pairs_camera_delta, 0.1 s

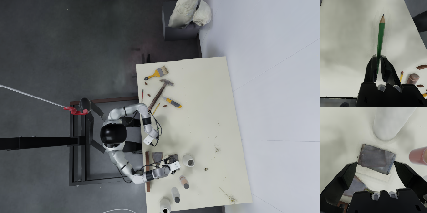R 93 426 1236, 44 -3 90, 41 90 -16, 81. L -52 217 1300, -2 18 98, -75 -66 10, 7. Camera 1360, 1 -19 -98

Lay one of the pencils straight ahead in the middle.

R: position x=+0 y=+0 z=+0 grip=+1 | L: position x=+9 y=-6 z=-6 rotation rx=-0.5 ry=+1.0 rz=+6.7 grip=-7
